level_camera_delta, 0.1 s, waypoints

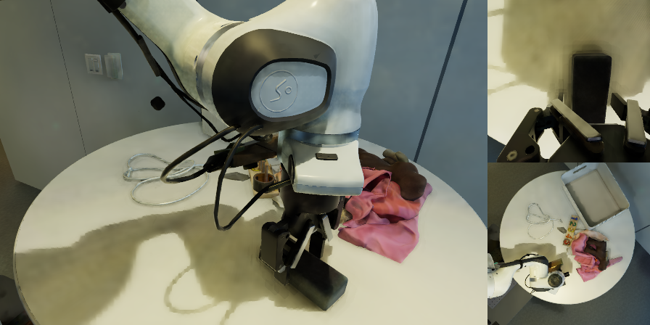R 90 322 323, 1 100 0, 76 -1 65, 72. Camera 343, 1 44 90, 100 -3 0

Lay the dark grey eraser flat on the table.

R504504500500498501499
